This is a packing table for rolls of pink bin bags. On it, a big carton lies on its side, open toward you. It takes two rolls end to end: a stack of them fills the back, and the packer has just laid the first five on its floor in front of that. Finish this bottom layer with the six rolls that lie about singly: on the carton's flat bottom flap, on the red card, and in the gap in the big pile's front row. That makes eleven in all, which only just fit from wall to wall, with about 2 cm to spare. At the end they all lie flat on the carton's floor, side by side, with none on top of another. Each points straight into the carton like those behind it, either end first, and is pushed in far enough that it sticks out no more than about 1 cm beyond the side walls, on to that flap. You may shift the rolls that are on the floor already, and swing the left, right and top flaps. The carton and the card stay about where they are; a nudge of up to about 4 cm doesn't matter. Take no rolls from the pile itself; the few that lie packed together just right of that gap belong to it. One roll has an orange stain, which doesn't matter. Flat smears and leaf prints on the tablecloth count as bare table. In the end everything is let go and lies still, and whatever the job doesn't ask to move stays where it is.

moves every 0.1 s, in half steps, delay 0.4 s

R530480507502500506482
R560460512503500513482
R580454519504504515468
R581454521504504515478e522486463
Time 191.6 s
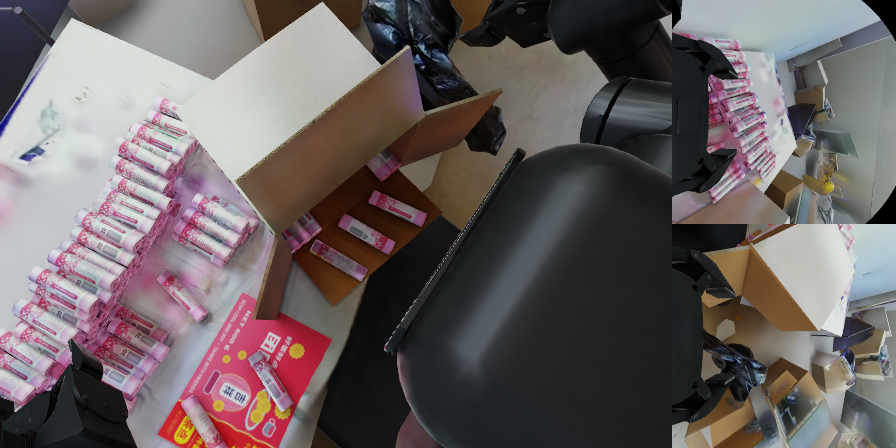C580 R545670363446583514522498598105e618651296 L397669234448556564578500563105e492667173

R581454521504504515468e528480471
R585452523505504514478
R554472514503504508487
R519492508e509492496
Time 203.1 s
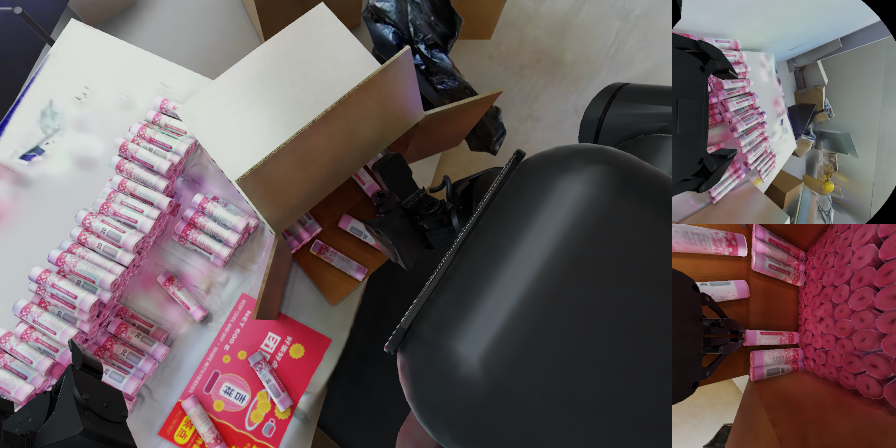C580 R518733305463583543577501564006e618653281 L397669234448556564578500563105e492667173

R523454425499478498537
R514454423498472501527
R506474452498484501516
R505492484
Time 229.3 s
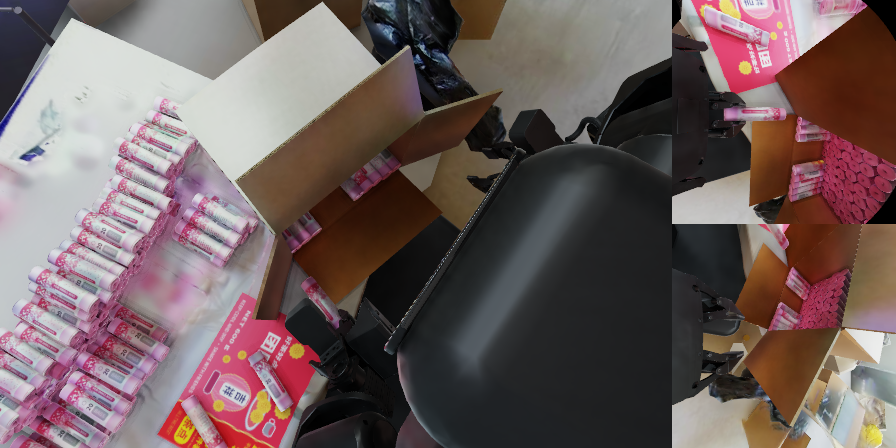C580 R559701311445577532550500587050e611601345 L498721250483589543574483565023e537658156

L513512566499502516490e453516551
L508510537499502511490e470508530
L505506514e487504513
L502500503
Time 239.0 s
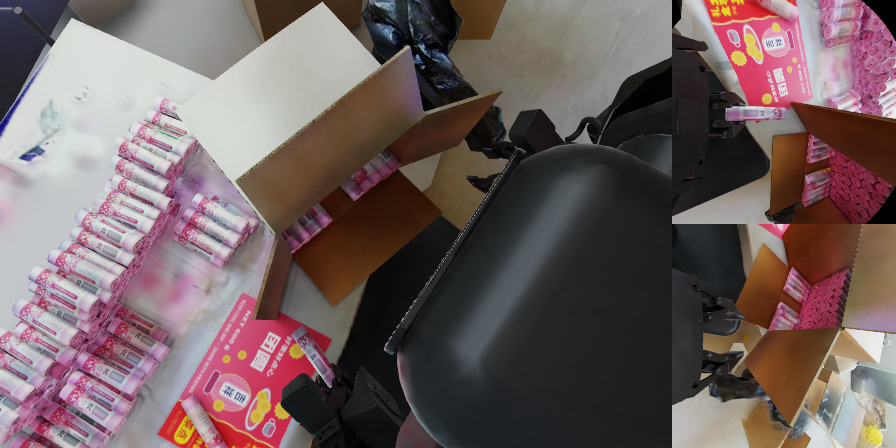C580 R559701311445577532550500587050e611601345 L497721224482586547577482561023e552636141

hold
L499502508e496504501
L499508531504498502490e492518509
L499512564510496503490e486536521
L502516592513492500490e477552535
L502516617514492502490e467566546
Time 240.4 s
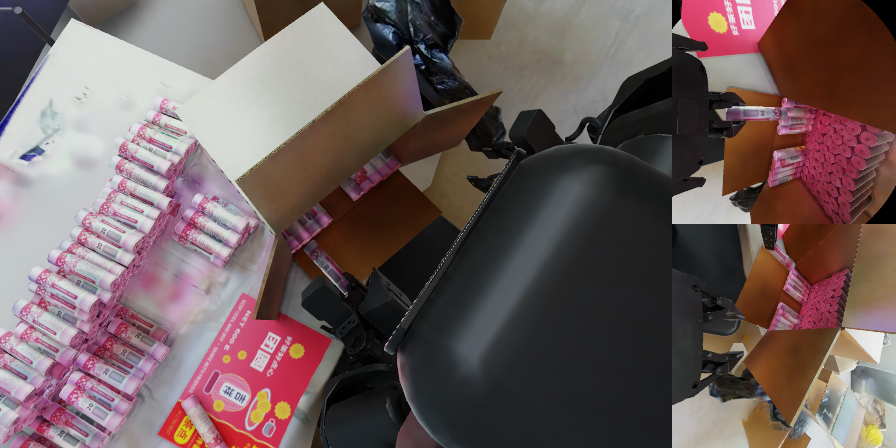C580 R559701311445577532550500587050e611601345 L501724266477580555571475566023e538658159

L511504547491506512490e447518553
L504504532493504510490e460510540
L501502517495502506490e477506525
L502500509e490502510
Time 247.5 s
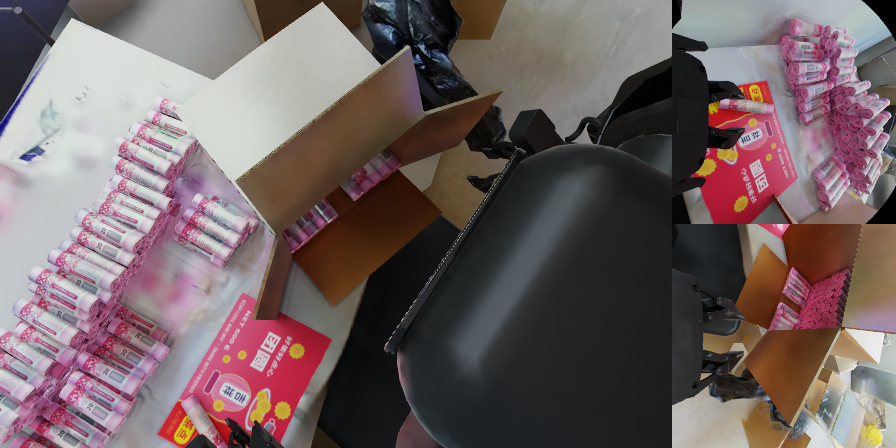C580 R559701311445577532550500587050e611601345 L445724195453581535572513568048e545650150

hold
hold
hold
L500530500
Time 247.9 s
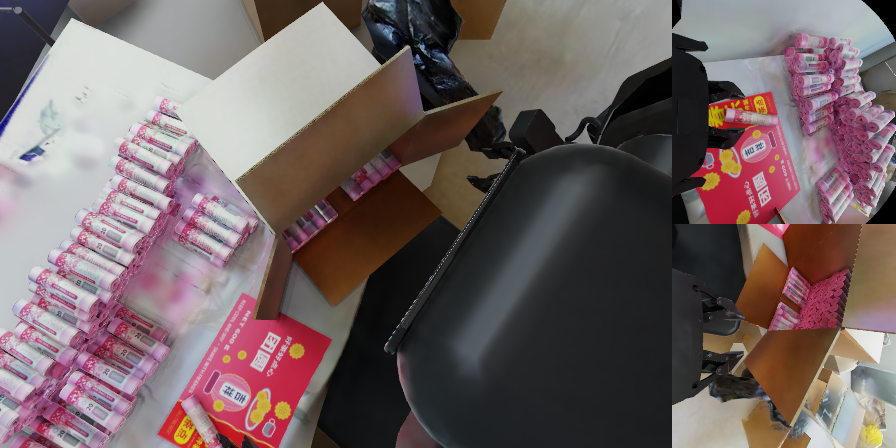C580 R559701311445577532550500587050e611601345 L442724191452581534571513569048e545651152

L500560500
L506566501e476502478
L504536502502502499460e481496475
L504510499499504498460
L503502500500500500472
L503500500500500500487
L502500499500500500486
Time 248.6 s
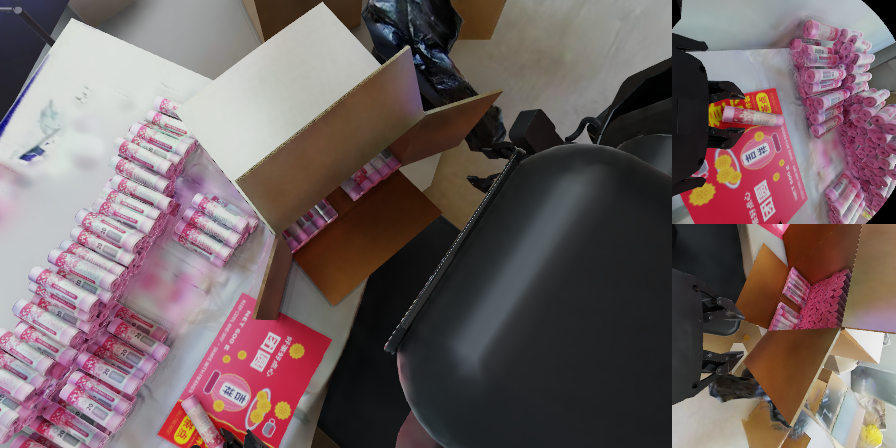C580 R559701311445577532550500587050e611601345 L442733191452581534571513569043e543652151

L502500499500500500487
L500452500
L500404500
L494426502e498478468
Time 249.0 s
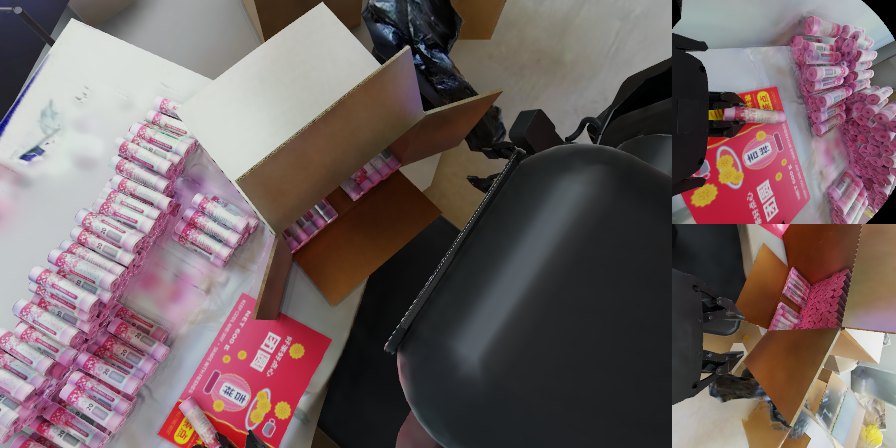C580 R559701311445577532550500587050e611601345 L442734191452581534571513569023e542652150

L496474501e492488476
hold
hold
hold
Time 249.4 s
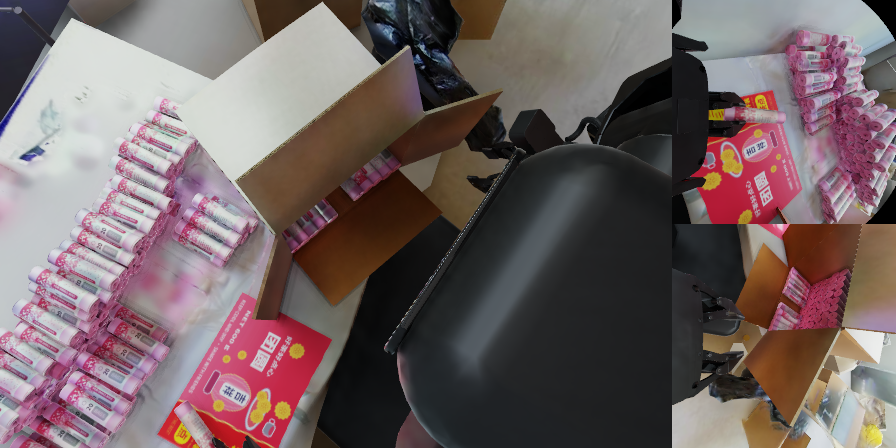C580 R559701311445577532550500587050e611601345 L443723191452581534571513569023e544650148

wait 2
L517504519502500496490e502496496
L571510567506504488490e510484490
L643510617513508477490e523468480
L705502643517510467490e531456474
L732486632517510459490e531452474
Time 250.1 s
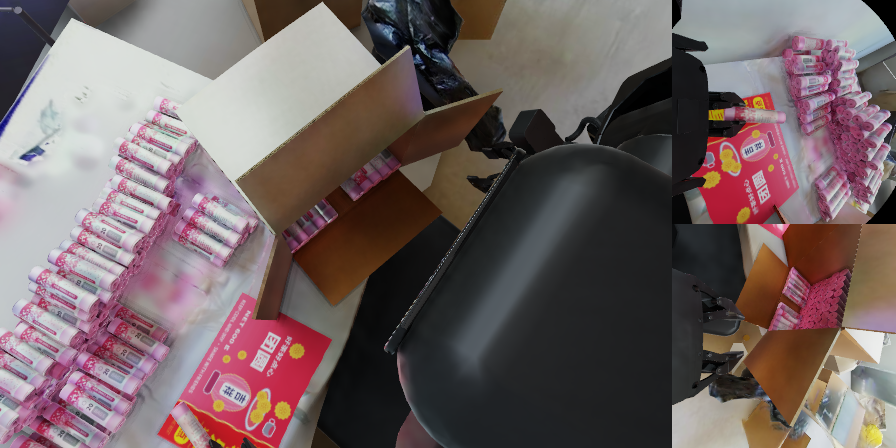C580 R559701311445577532550500587050e611601345 L443722191452581534571513569023e543648145

L713470604512510460490e524458479
L643470562508508474490e515472486
L558484526503504490490e505488494
L512496503
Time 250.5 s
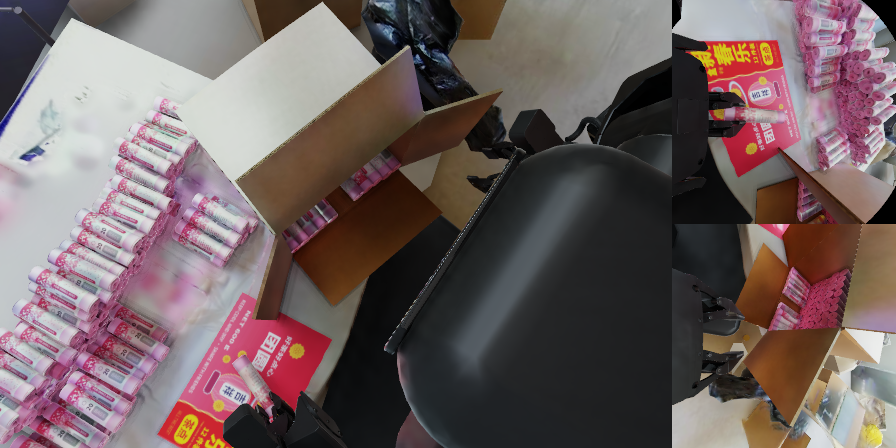C580 R559701311445577532550500587050e611601345 L474723214469585542574494567023e547642141

hold
hold
hold
hold
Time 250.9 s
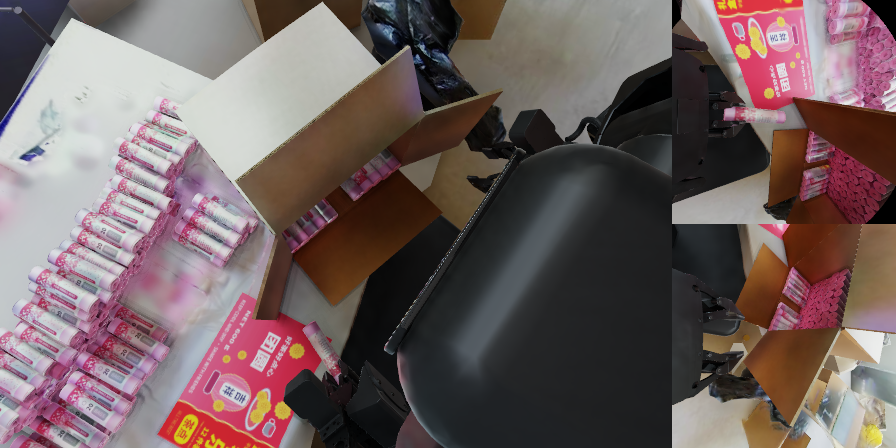C580 R559701311445577532550500587050e611601345 L498719224484587546575480563023e550637139

L500504510503500500490e497504502
L500510536506498501490e491520512
L501516570510494500490e483542528
L505516605514492499490e476558541
L510516628516494501490e466570554
L515514647516496501490e454576565
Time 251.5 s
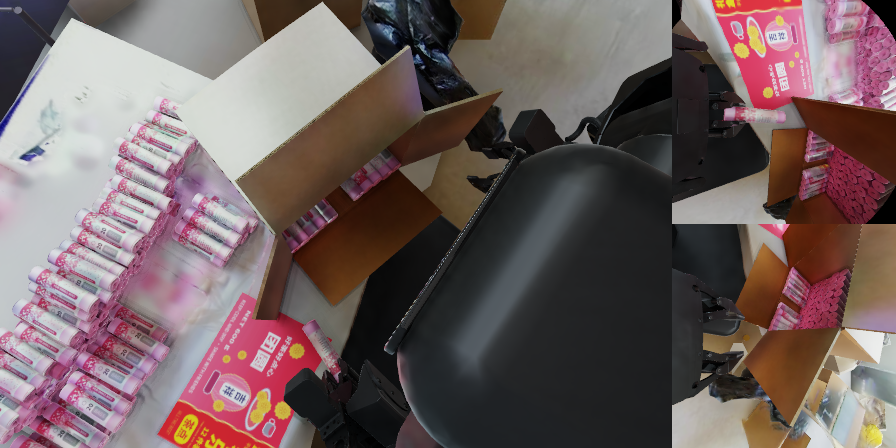C580 R559701311445577532550500587050e611601345 L498719226483586547575480563023e549638140

L524510656514496499490e444576575
L529502654510500500490e438572583
L537500643504504502490e432562585
L534500627502504506490e429552585
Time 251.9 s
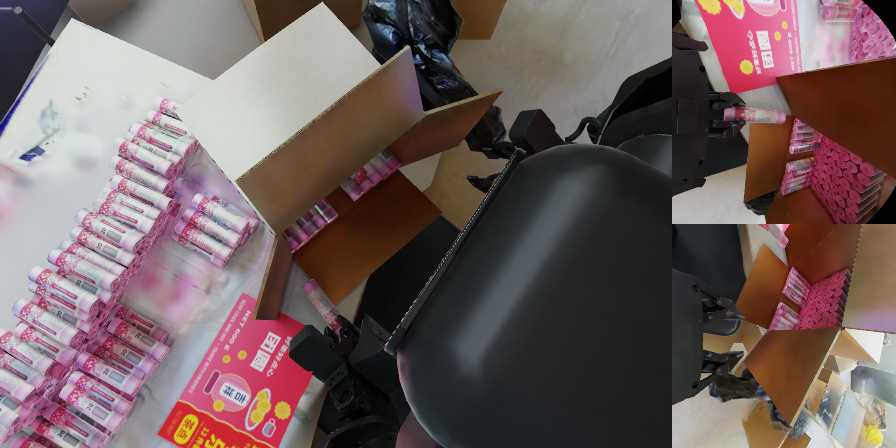C580 R559701311445577532550500587050e611601345 L499723248480582554571475565023e543650148

L533502603498506507490e431540578
L528504579493508508490e436528571
L518504559493508510490e446520561
L512506539493506510490e458512544
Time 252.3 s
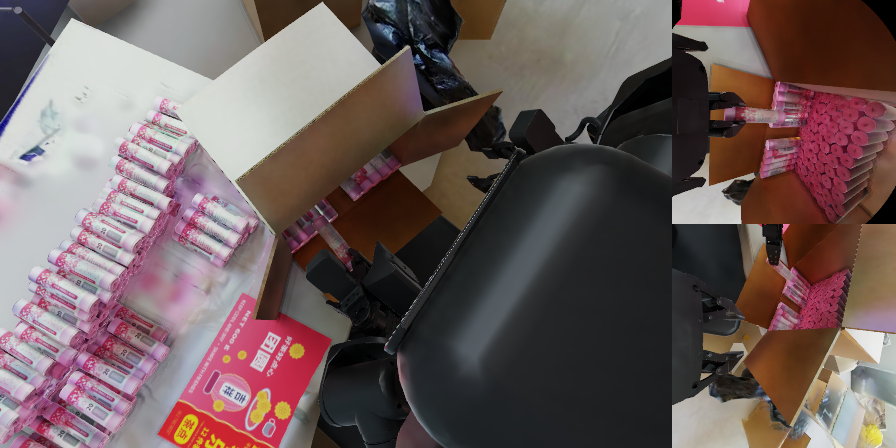C580 R559701311445577532550500587050e611601345 L504723277478579557570472565023e531663165

L506506521495502506490e475506527
L503502510e490502510
hold
hold
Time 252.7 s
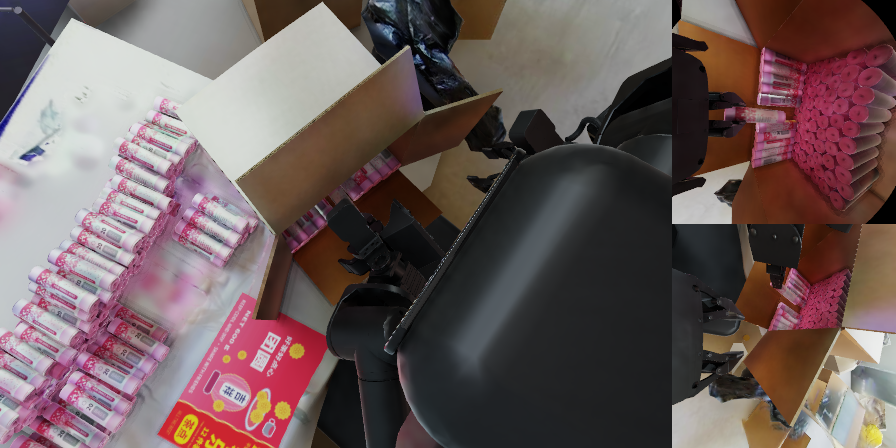C580 R559701311445577532550500587050e611601345 L509724291475580554574480564022e519669178

hold
hold
hold
hold
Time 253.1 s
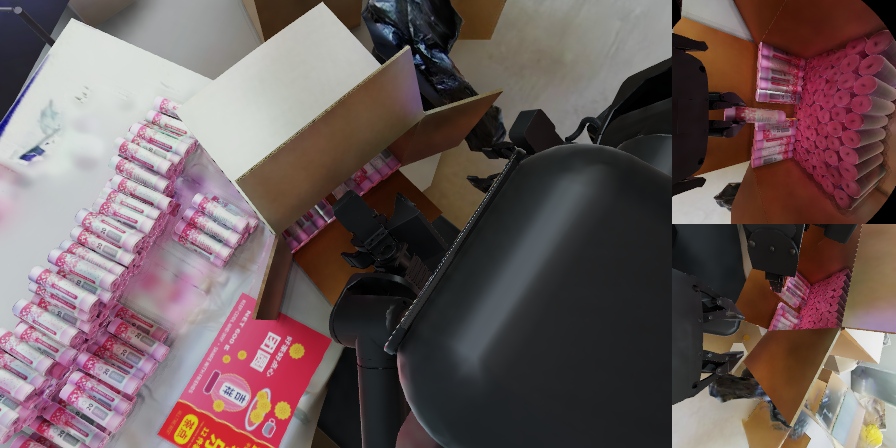C580 R559701311445577532550500587050e611601345 L510725293474581553575482564022e516670181

L493514508
L487528515
L482534519
L481534517e463502521
L487522510500500500514e459502512
L493510500
L502502499500502500512
L499502498498500501505
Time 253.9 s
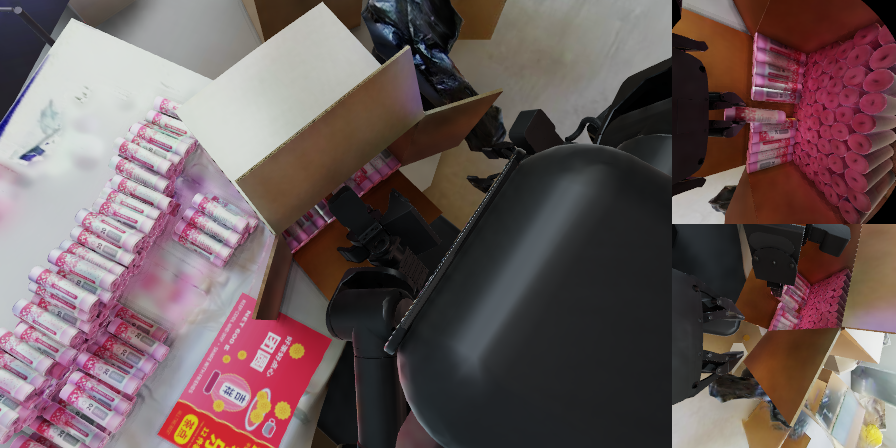C580 R559701311445577532550500587050e611601345 L508730297475581553575481564022e515670184

L528478474498500501496e489498476
L557454449500500500495e497496450
L547482466503502500479
L520520490502502499481
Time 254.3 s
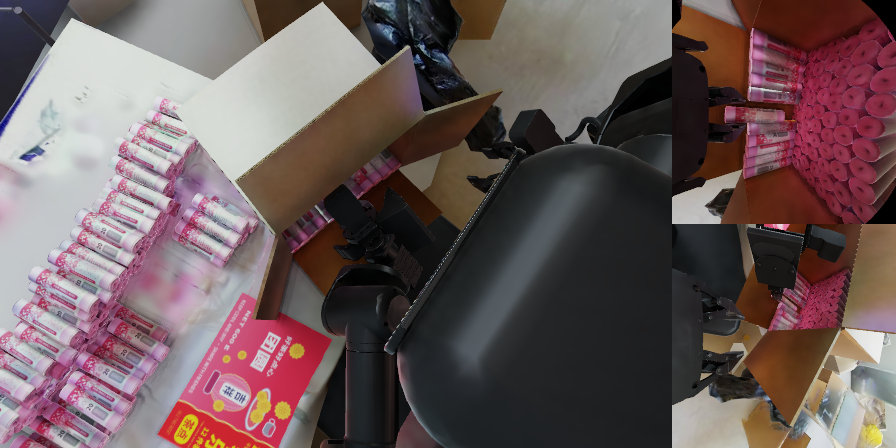C580 R559701311445577532550500587050e611601345 L506732298474581553575482563036e510670184

L492534503498500501481
L483528513498500501490
L475512527500500500495e472502529
L466504531e464500532
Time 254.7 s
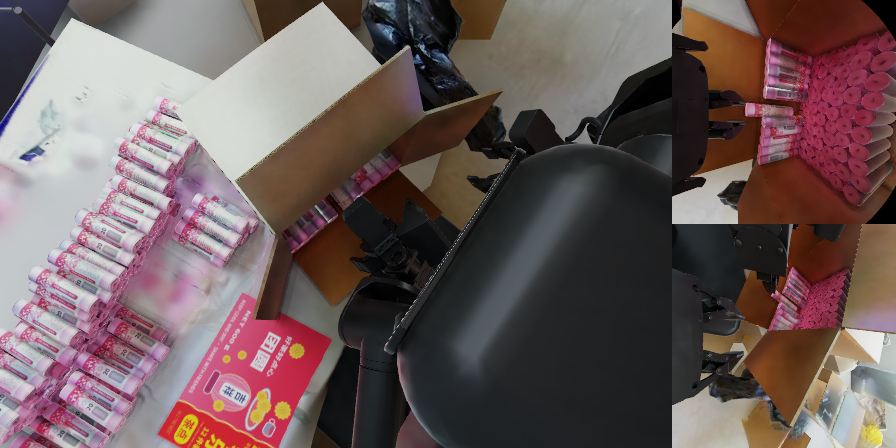C580 R559701311445577532550500587050e611601345 L514728292474580554575482563022e509670180

L464500535
L468500534
L495482494500500500516
L518462454500500500516
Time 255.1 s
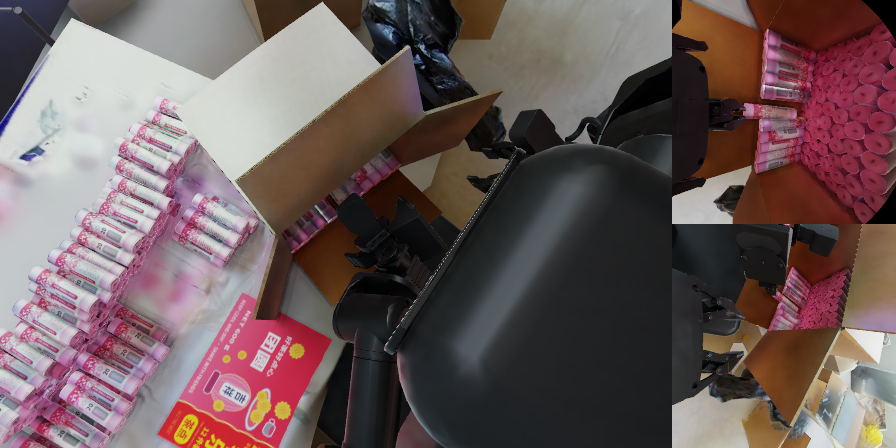C580 R559701311445577532550500587050e611601345 L510732295475581553575482563006e507670183

L535456430500500500525e487496434
L531450428502500499518e483492432
L528448428502502499525
L525448428502502499517
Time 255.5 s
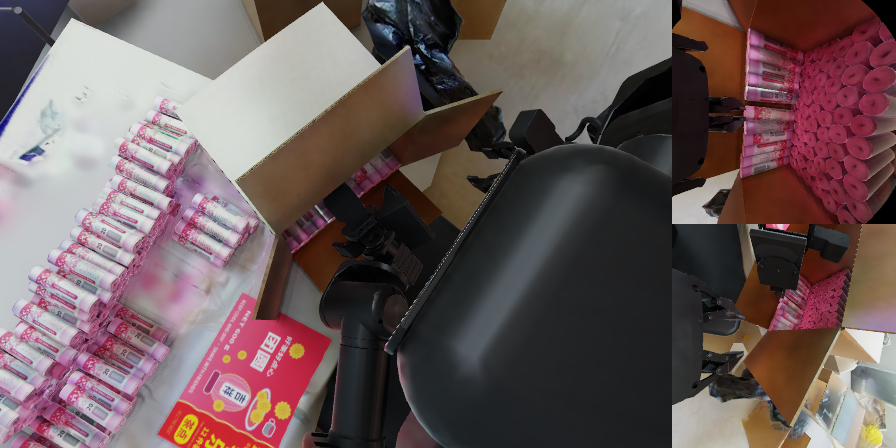C580 R559701311445577532550500587050e611601345 L506730297474580553575482564014e503670185

L518470458502502499510
L509490488
hold
hold
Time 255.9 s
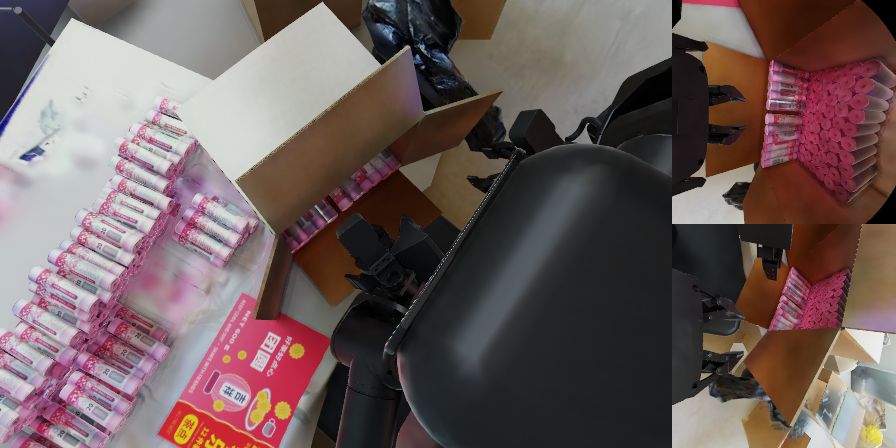C580 R559701311445577532550500587050e611601345 L512720282473580553575483564043e501668172

hold
hold
hold
hold
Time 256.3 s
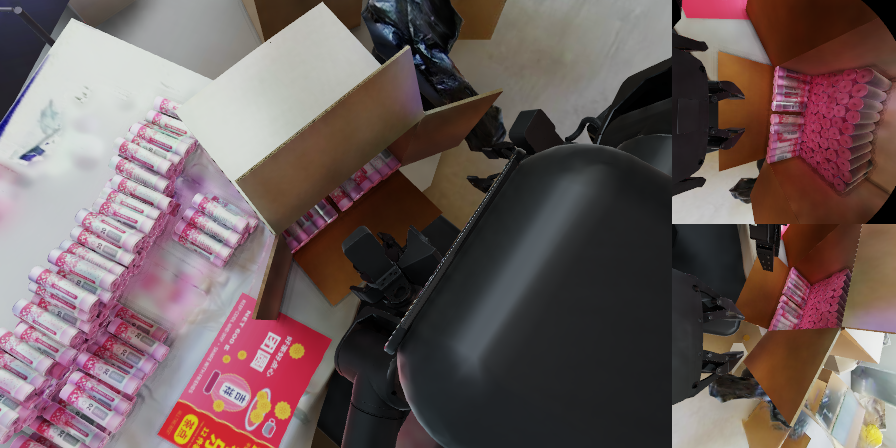C580 R559701311445577532550500587050e611601345 L513718278474580554575482563049e501667167

hold
hold
hold
hold
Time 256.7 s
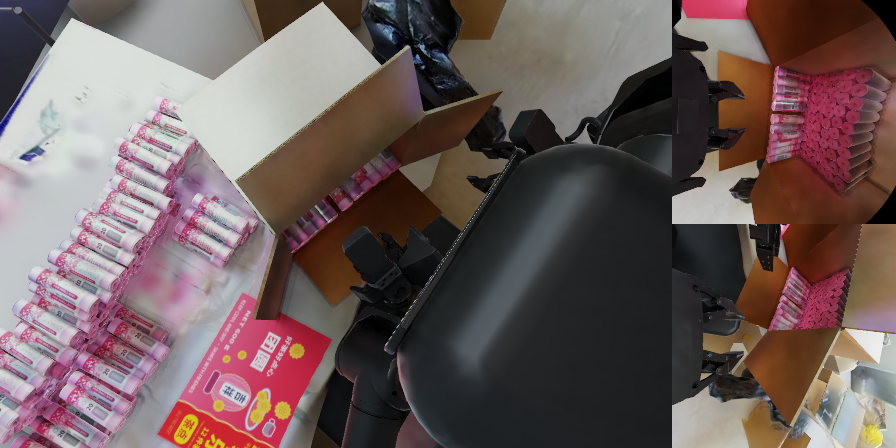C580 R559701311445577532550500587050e611601345 L513717278474580554575482563049e501667167

hold
hold
hold
hold
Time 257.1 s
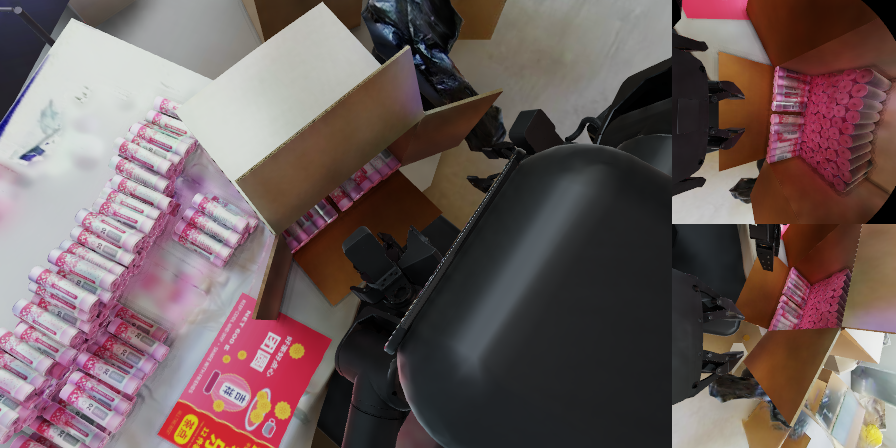C580 R559701311445577532550500587050e611601345 L513718278474580554575482563049e501667167

done
